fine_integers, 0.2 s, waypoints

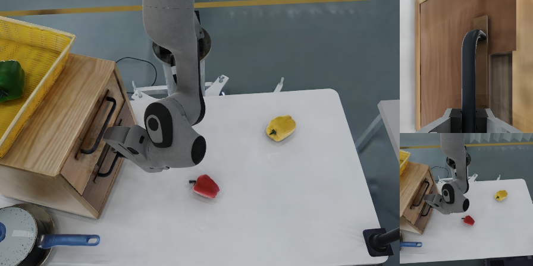R 544 -203 132, -30 -81 -50, -18 -47 87, 12. Camera 981 12 997, -48 2 -88, 9 100 -2
54407,-20294,13188,20668,-3756,-2146,1175

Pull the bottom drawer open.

55165,-18176,13205,20718,-3695,-2125,827
